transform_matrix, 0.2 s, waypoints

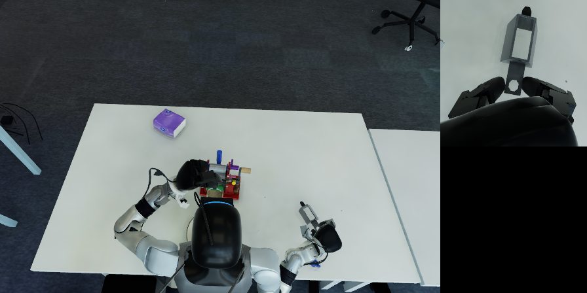R 162 -380 71, 53 -5 -84, 54 -75 39, 22, tips -14 70 128, -14 100 126, -50 43 60. L 232 -2 291, 11 -94 -32, -9 -33 94, 27, tips 7 65 124, 9 99 131, 45 40 55. Camera -152 3 1053, 56 -1 -83, 2 -100 3
right matrix: 0.649 0.542 0.535 0.162 0.664 -0.746 -0.049 -0.380 0.373 0.387 -0.844 0.071; gripper: 0.022; thumb: -0.014 0.070 0.128; index: -0.014 0.100 0.126; middle: -0.050 0.043 0.060
left matrix: 0.990 -0.091 0.110 0.232 0.074 -0.329 -0.941 -0.002 0.122 0.940 -0.319 0.291; gripper: 0.027; thumb: 0.007 0.065 0.124; index: 0.009 0.099 0.131; middle: 0.045 0.040 0.055

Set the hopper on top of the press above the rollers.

right matrix: 0.489 0.654 0.577 0.164 0.795 -0.607 0.015 -0.368 0.360 0.451 -0.817 0.076; gripper: 0.000
left matrix: 0.990 -0.092 0.110 0.232 0.074 -0.331 -0.941 -0.002 0.123 0.939 -0.320 0.291; gripper: 0.023; thumb: 0.007 0.064 0.124; index: 0.009 0.100 0.131
